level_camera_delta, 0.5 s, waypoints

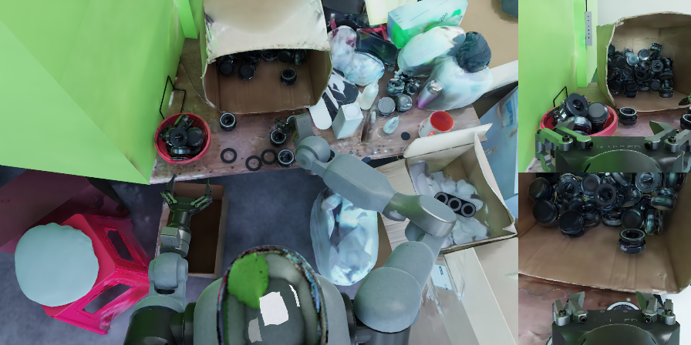R 88 1198 636, -19 63 75, 96 -3 27, 73. L -215 1101 375, 11 24 97, 99 0 -11, 103. Camera 1257, -1 94 33, 100 1 0

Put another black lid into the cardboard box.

R479491392497494502501
